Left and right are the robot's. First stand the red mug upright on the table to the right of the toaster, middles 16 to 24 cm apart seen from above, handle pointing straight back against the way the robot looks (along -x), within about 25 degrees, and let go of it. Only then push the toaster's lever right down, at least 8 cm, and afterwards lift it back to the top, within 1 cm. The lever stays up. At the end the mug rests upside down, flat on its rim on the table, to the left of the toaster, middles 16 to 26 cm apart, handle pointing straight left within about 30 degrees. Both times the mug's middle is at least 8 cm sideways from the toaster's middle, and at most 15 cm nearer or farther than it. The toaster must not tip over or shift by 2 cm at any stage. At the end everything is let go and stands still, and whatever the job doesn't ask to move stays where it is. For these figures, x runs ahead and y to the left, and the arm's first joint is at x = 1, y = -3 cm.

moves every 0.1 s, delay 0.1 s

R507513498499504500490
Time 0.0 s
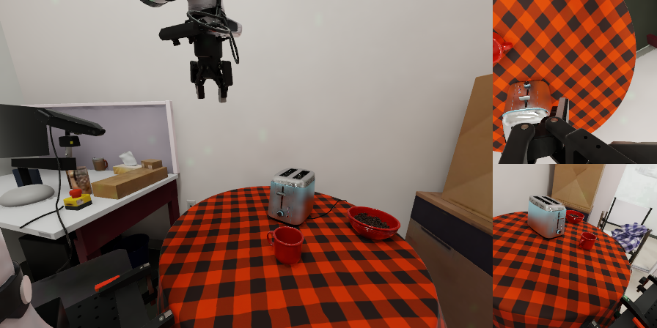C515 R471492393496597524422482560089e407420277

R514526497498507501490
R521538495497510501493
R519532495497508501500
R520533495497509500500
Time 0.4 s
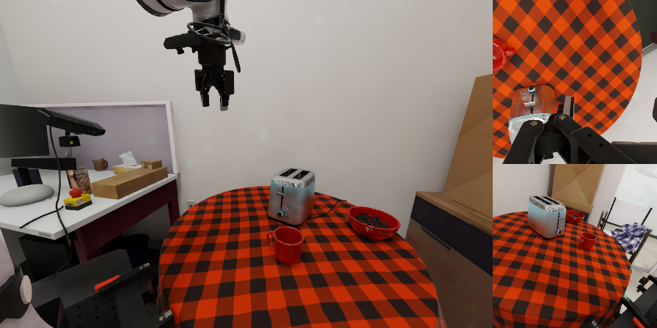C515 R474499392496597523426482565079e408420279

R522533495497510500500
R524538493496511500500
R519529494497508499500
R520531494497509499500
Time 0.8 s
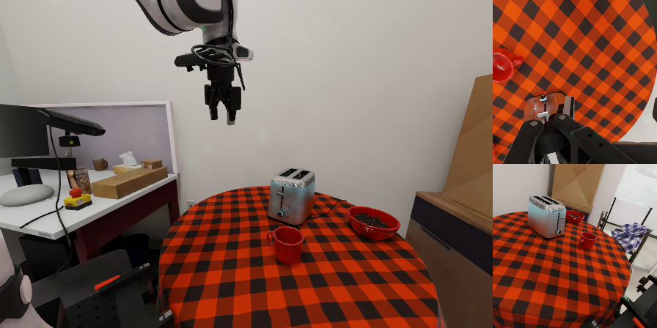C515 R479509391496598520432483572079e412419283

R522533494497510499500
R524538493496512500500
R519529494497509500500
R520531494496509500500
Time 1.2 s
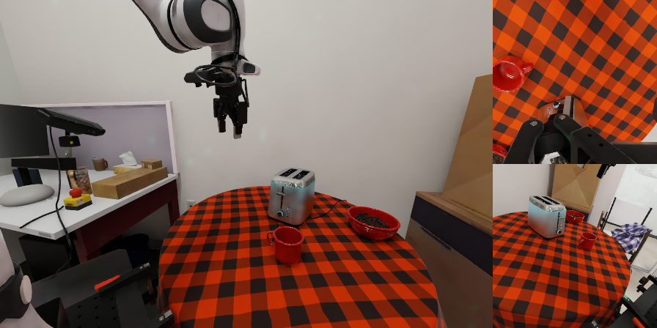C515 R485519389497598518440484578079e416419288

R522533494496510499500
R526538493496511499500
R520529494497509499500
R521531494497509500500
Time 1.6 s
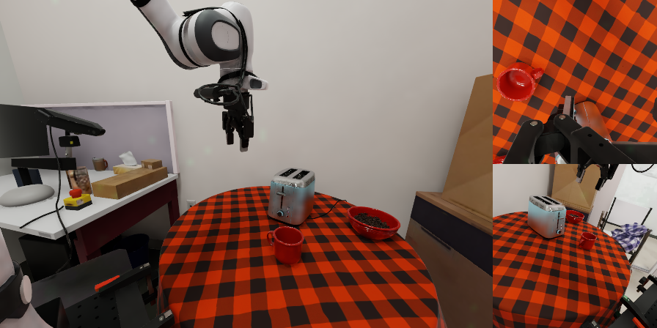C515 R491530388498599514449487585079e421420294

R522532494496510500500
R526537493496512500500
R521528495497509500500
R523530496496509500500
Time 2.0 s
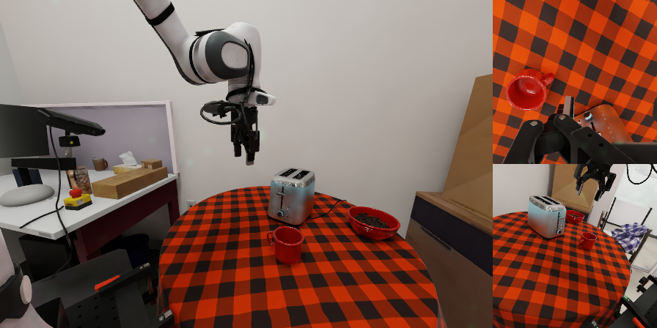C515 R496539386498599512456488589079e426421298

R525531497496510500500
R529535496496512500500
R523527498497509500500
R525529497496509500500
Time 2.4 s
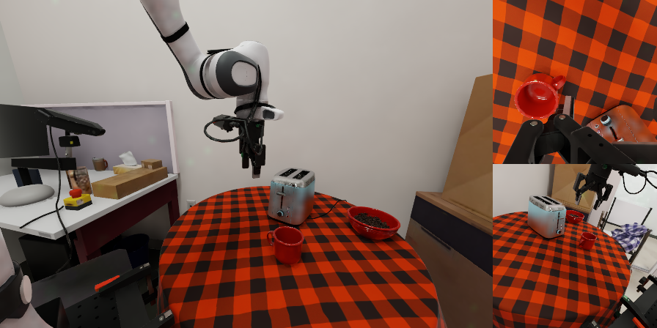C515 R501548384498600509466491593079e432423303

R527531497496510500500
R530535497495512500500
R524528498496509500500
R526530498496510500500
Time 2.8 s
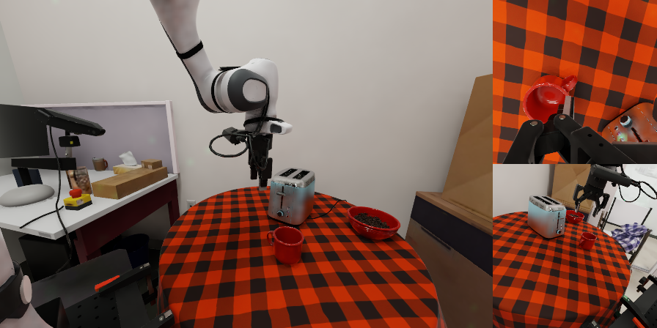C515 R507558383497600506475494597079e439426309

R528532497496511500500
R531535496496513500500
R525527497496509500500
R527529497496510500500
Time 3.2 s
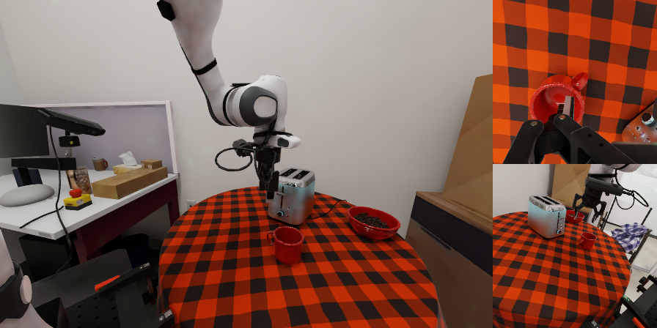C515 R514568381496600502488497599079e447431315

R529530497496511500500
R531532497495512500500
R527527497496510500500
R525524498496509500500
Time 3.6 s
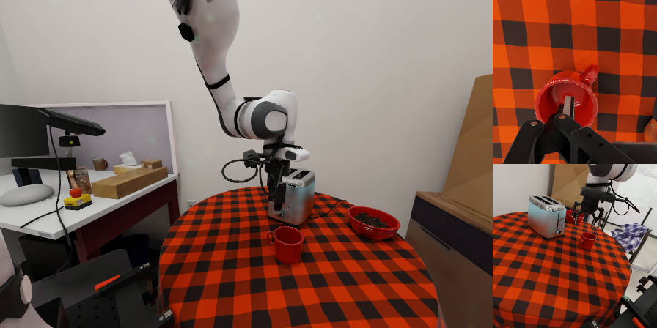C515 R520576379495600499497500600079e453436319

R523520498497508500500
R521517498497508500500
R518514498497507500500
R515511498497506500500
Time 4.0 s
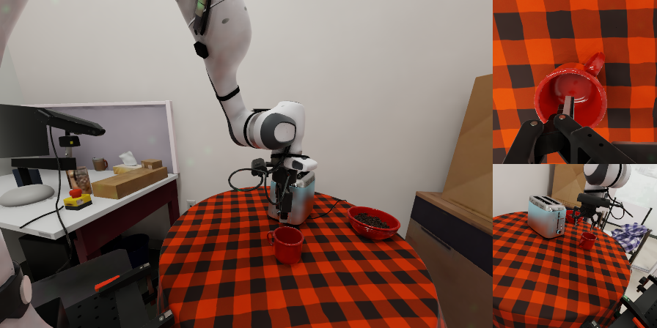C515 R525582379495600497505503600079e457441323

R512509498497505501500
R511507498497505501500
R510506498497504501500
R509506497498504501500
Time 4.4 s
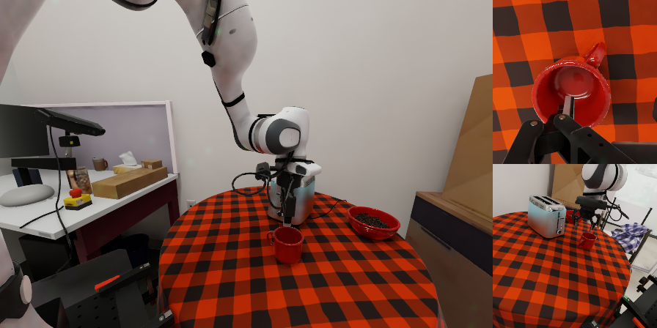C515 R529585378495600496510504599079e460444325

R508506497498504501500
R506504497498503501500
R504502498498502501500
R502500499
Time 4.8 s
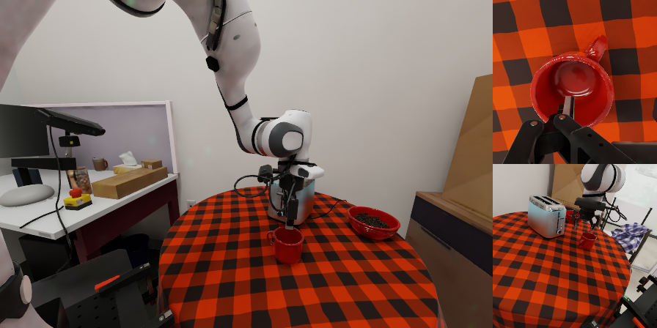C515 R531587378495600496513505599079e461446326

R501498499
R501498498
R501498498
R501498498
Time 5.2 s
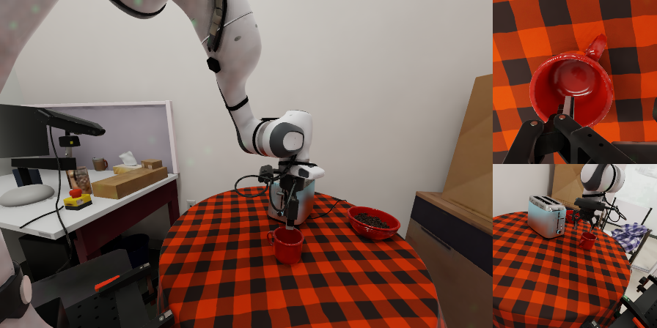C515 R531587378494600495513505599079e461446326

hold
hold
hold
hold
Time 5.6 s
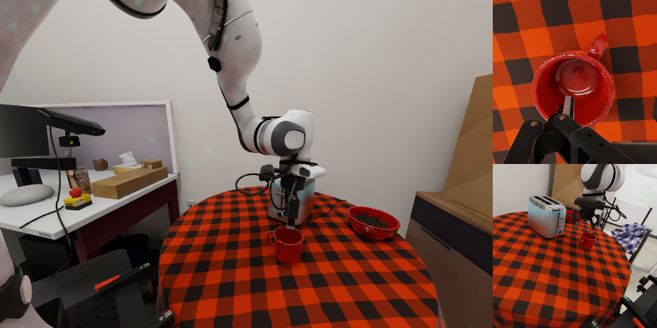C515 R531587378494600495514506599079e462446326

hold
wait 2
R499515500500500500460
R497530499500500500460
R497533499500500500460
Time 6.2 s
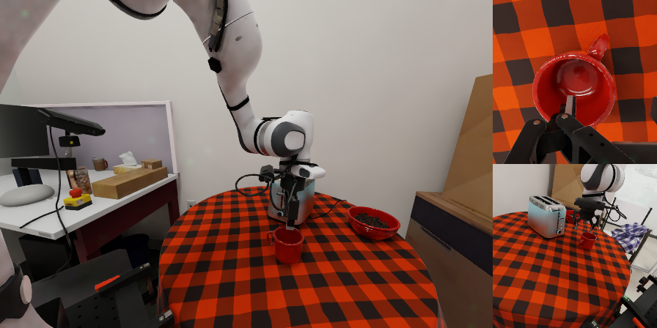C515 R530589377493600493514507599066e462448327

R499527501501500499460
R501518504502500499460
R502507505502500499460
R503502506502500499463
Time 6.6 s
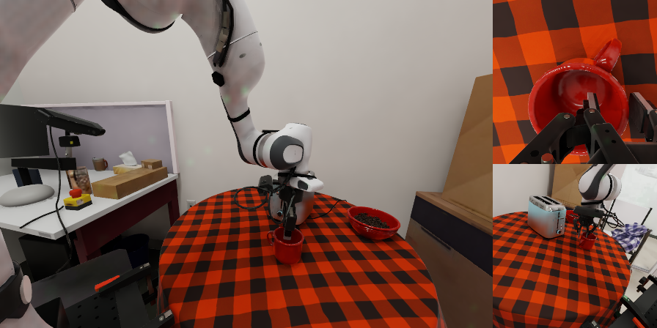C515 R530597376492599492513509599027e464451329

R502500506502500499473
R501500505502500499483
R500501504502500499490
R500501503502500499490
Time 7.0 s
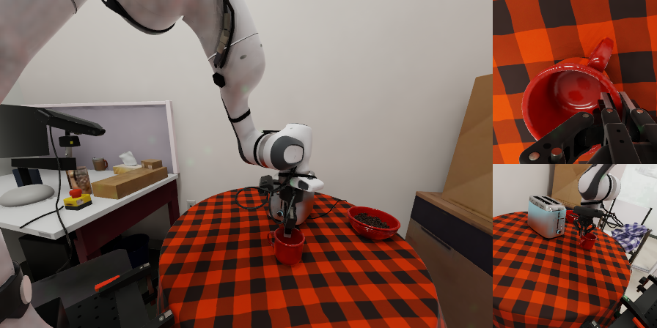C515 R530596376493599493513508599010e464451329

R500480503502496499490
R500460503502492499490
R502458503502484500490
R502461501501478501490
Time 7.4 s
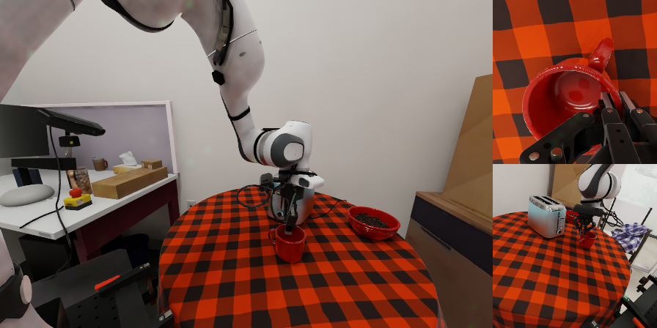C515 R531593378494600494510507599009e464450329

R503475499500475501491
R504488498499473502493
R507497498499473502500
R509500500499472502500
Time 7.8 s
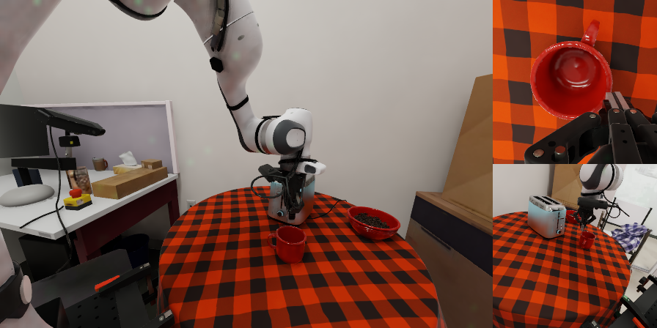C515 R534586379497600493483506598000e462447326

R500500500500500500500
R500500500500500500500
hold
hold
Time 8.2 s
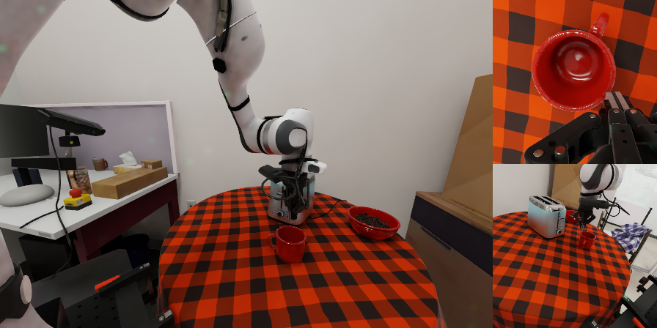C515 R535586380498600493478506597000e463448326

hold
R494499499500501499540
R490500498500503499540
R486501496500505498540
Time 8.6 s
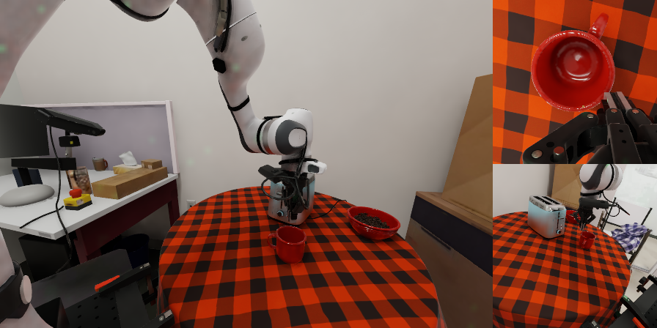C515 R534586380498600493478506597008e463448326

R483500494500507497540
R485506493500505497538
R489509492500504498529
R493511491500502498520
